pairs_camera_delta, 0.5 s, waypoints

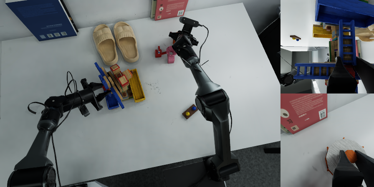R 223 -287 967, 27 -41 87, 93 36 -11, 24. L -145 -19 815, 71 -32 63, -54 -82 19, 31. Camera 930, 0 -29 -96

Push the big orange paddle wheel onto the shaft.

R: position x=+0 y=-3 z=-9 rotation rx=+0.8 ry=-0.3 rz=+0.1 grip=-14 | L: position x=+0 y=+0 z=+0 rotation rx=+0.0 ry=-0.4 rz=-0.4 grip=-14
